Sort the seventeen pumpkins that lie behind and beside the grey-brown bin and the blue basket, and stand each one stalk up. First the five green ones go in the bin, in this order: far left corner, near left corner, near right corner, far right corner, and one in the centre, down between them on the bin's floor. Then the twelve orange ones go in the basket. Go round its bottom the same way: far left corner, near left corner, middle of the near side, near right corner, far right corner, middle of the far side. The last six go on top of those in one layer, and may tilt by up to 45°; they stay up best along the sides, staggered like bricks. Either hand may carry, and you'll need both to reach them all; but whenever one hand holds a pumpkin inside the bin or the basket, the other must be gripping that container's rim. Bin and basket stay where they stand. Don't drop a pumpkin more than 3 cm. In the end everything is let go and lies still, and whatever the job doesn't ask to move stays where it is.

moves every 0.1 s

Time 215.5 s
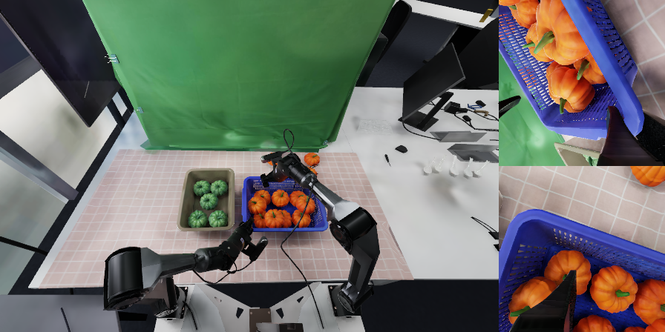C551 R533680378494592539595494531097 L504692327528568568451571449018

R505504544505500505500
R504504532503500504500
R505506532504500504500
R505507536505500504500
R506508543506501504500
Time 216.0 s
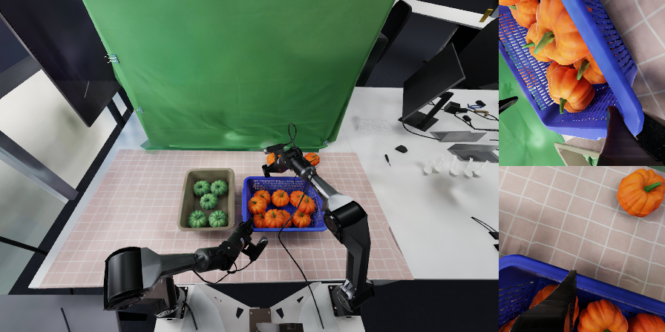C551 R535682393490589545595496530097 L504692327528568568451571449018

R505507532504501503500
R506509531504500503500
R506510535505500504500
R508512543507500505500
R506510531504500504500
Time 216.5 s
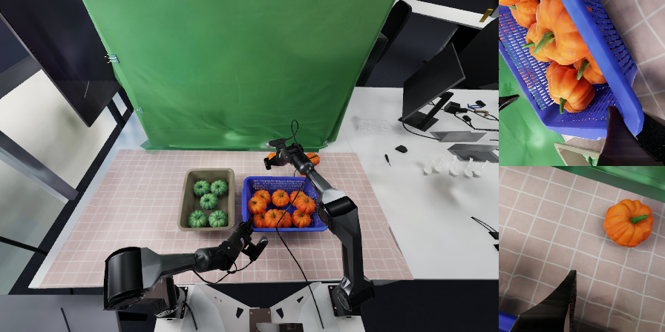C551 R538686407487585551596497529097 L504692327528568568451571449018

R506511529504500503500
R505512529505500503500
R505512530505500504500
R506512527505500504500
R505509521503500503500
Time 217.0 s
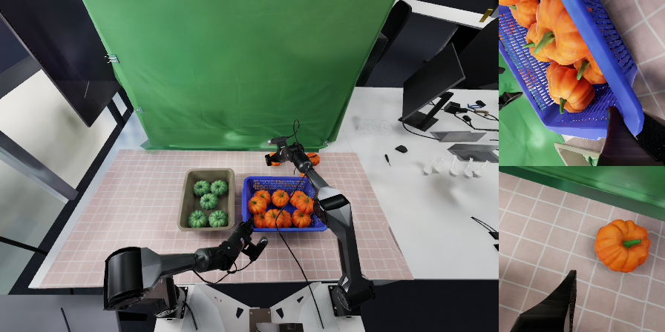C551 R539691417485581556596499528097 L504692327528568568451571449018

R504508517503500502500
R503507514503500502500
R503507512502500502500
R503507512
R503507511502500502500
